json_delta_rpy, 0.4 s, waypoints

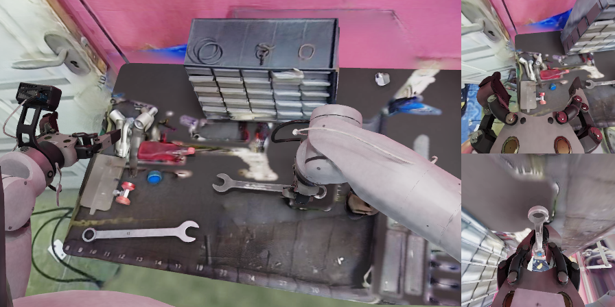R 400 -147 47, 7 24 -97, -100 7 -5, 13. L 450 243 203, 79 -13 -59, -14 -99 2, 121. Camera 103 -191 871, 40 20 -89, 11 -98 -18

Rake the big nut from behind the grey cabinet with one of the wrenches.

{"right": {"position": {"x": -8.2, "y": 19.9, "z": -14.9}, "rotation": {"roll": 1.5, "pitch": 3.2, "yaw": 0.2}, "grip": 0.00}}
